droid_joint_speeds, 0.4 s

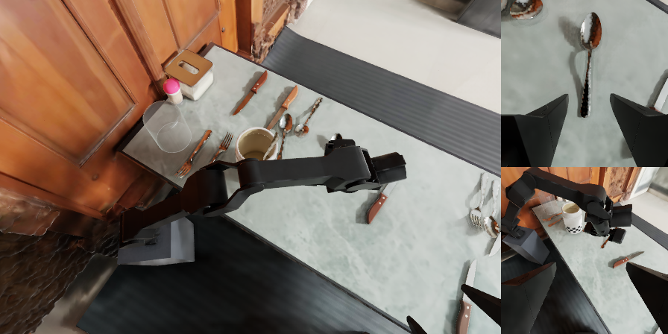R joints 1 59 84 -65 0 0, 153 -158 337, 44 63 -64, 82 -58 -1, 86. L joints 3 140 127 -61 -21 -72, 394 3 65, 45 3 -89, 39 -91 16, 51. Camera 68 81 710, 32 19 -93, 51 -86 0

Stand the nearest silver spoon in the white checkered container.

[0.00, 0.00, 0.00, 0.00, 0.00, 0.00, 0.00, -0.05, 0.13, 0.05, 0.00, -0.08, 0.21, 0.42]
